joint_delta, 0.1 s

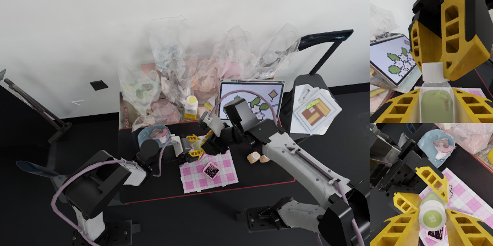R joints 26 82 58 -38 -33 -14, 257 -81 154, 12 66 -74, 78 -52 -35, 28. L joints -42 115 36 76 38 2, 258 -62 121, 16 -99 -5, -99 -16 0, 32. Camera 29 0 882, 39 -2 -92, -9 -100 -1

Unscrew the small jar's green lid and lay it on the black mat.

R481542534467457317489 L500504497501493501490
